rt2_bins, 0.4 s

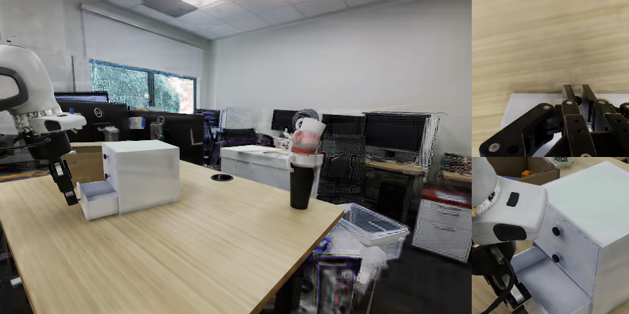R 343 45 38, 19 -7 -98, 26 97 -2, 13. Camera 145 -593 277, 80 57 -21, 59 -81 5

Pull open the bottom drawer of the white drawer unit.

0 128 128 128 127 127 126 255
